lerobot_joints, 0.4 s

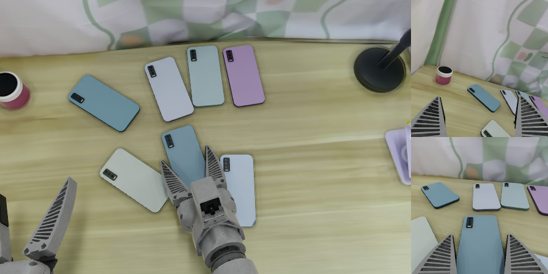R joints -85 -23 -39 -134 27 -44 -38, 457 28 15, 81 27 -52, 32 -95 0, 86. L joints 140 -18 -9 -168 -17 31 -11, 363 260 178, 94 0 -34, 12 -94 31, 119. Camera 255 13 773, 31 -3 -95, -2 -100 3
{"right_j1.pos": -85.0, "right_j2.pos": -23.2, "right_j3.pos": -39.0, "right_j4.pos": -133.6, "right_j5.pos": 27.2, "right_j6.pos": -44.0, "right_j7.pos": -37.6, "right_grip.pos": 71, "left_j1.pos": 140.1, "left_j2.pos": -18.4, "left_j3.pos": -9.0, "left_j4.pos": -167.8, "left_j5.pos": -16.6, "left_j6.pos": 31.0, "left_j7.pos": -11.1, "left_grip.pos": 99}

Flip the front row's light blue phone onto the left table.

{"right_j1.pos": -85.3, "right_j2.pos": -23.4, "right_j3.pos": -38.7, "right_j4.pos": -134.2, "right_j5.pos": 27.4, "right_j6.pos": -44.1, "right_j7.pos": -37.5, "right_grip.pos": 43, "left_j1.pos": 140.1, "left_j2.pos": -18.4, "left_j3.pos": -9.0, "left_j4.pos": -167.8, "left_j5.pos": -16.6, "left_j6.pos": 31.0, "left_j7.pos": -11.1, "left_grip.pos": 99}
